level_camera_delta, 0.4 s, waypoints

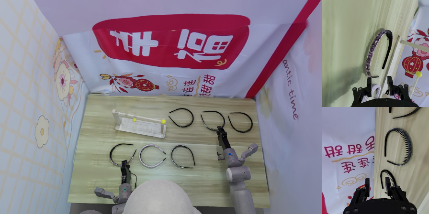R 291 1126 386, -11 44 89, 5 90 -44, 31. L -181 1212 234, -8 53 85, -26 -83 49, 31. Camera 1258, 0 91 42, 100 0 0

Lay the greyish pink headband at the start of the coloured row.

R500500500500500500500 L502441477517500502501
